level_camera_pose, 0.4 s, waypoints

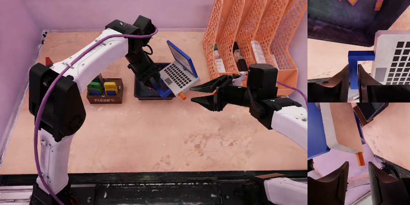R 139 532 324, -74 46 48, 17 83 -54, 32. L 9 583 389, 32 95 7, 81 -31 50, 14. Camera 701, 0 88 48, 100 0 0
R535633331426546548517583446032 L502646347532595507581469550014

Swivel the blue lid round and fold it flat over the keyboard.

R531617325453568556556572459040 L484630367522584549596471505000
